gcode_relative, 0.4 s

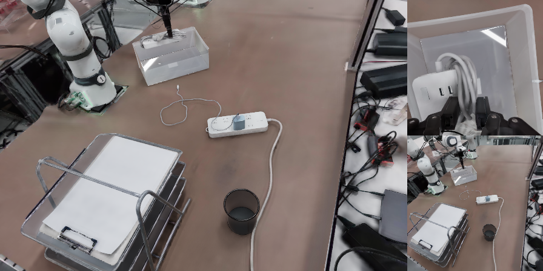R 199 345 152, 8 -10 -99, 55 -83 12, 21. Camera 877 -614 732, -35 57 -74, 90 41 -11

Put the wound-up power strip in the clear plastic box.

G91 G1 X-0.1 Y-0.2 Z-46.2 A0.0 B0.0 C0.0 S0.0
